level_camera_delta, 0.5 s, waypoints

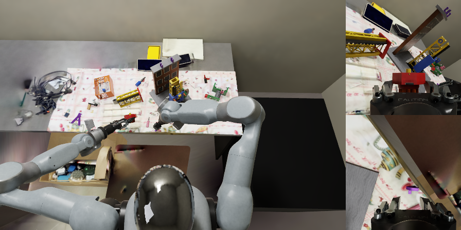R -94 1170 482, -30 94 14, -60 -7 -80, 42. L -238 1099 498, 67 40 63, 68 -67 -30, 65. Camera 1221, 0 90 43, 100 0 0

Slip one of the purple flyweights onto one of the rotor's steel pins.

R489541504499500500479 L500500500500500500458
